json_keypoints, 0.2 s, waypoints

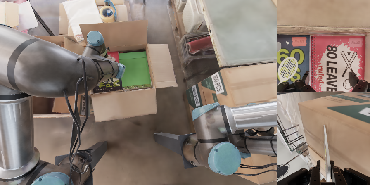R -10 -731 435, -52 -67 -52, 71 -1 -71, 22. L 613 135 259, 6 -1 -100, 100 1 6, 88. Camera 168 46 1150, 23 -13 -97, -15 -98 10
{"right": {"points": [52.7, -650.6, 497.5, -25.1, -731.3, 450.0, 4.7, -731.6, 420.2]}, "left": {"points": [605.3, 136.2, 378.6, 666.3, 135.6, 262.2, 558.9, 134.8, 255.6]}}

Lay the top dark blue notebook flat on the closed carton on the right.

{"right": {"points": [57.4, -652.2, 491.5, -35.2, -732.5, 457.8, 24.1, -732.3, 398.6]}, "left": {"points": [605.3, 135.8, 378.7, 666.5, 135.6, 262.3, 559.1, 134.6, 255.6]}}
